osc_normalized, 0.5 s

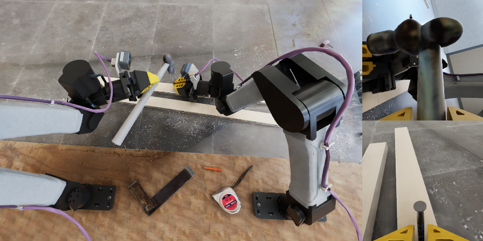R 402 40 45, 27 94 -23, 96 -27 0, 6. L 327 94 178, 40 -91 -10, -24 -20 95, 21. Camera 54 -4 577, 35 3 -93, 4 -100 -2

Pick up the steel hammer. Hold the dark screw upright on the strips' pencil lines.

[0.000, -0.001, 0.037, 0.008, -0.010, -0.003, 1.00, -0.042, 0.020, 0.258, -0.041, -0.176, 0.007, 1.00]
